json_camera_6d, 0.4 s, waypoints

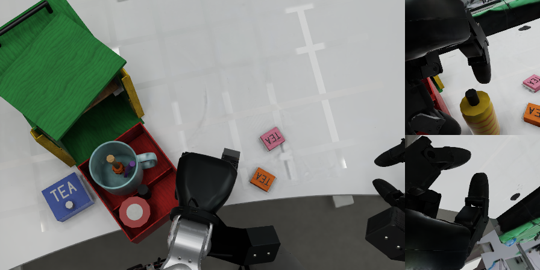R 257 54 781, -57 -17 80, 13 -98 -12, 19, tips -8 73 128, -5 100 127, -47 46 60. L 25 82 868, 5 11 99, -45 89 -7, 58, tips -2 -50 130, -2 -117 136, -43 -44 60. Camera 951, 0 -24 -97
{"right": {"position": [0.257, 0.054, 0.781], "rotation": [-0.809, -0.039, -0.586, 0.131, -0.985, -0.115], "gripper": 0.019, "thumb": [-0.008, 0.073, 0.128], "index": [-0.005, 0.100, 0.127], "middle": [-0.047, 0.046, 0.060]}, "left": {"position": [0.025, 0.082, 0.868], "rotation": [0.889, 0.448, -0.092, -0.455, 0.887, -0.075], "gripper": 0.058, "thumb": [-0.002, -0.050, 0.130], "index": [-0.002, -0.117, 0.136], "middle": [-0.043, -0.044, 0.060]}}

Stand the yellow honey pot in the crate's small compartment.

{"right": {"position": [0.257, 0.054, 0.781], "rotation": [-0.809, -0.039, -0.586, 0.131, -0.985, -0.115], "gripper": 0.026, "thumb": [-0.008, 0.074, 0.128], "index": [-0.005, 0.100, 0.127], "middle": [-0.047, 0.046, 0.060]}, "left": {"position": [0.027, 0.086, 0.890], "rotation": [0.888, 0.448, -0.104, -0.457, 0.885, -0.084], "gripper": 0.064, "thumb": [-0.002, -0.051, 0.129], "index": [-0.002, -0.117, 0.136], "middle": [-0.043, -0.044, 0.060]}}
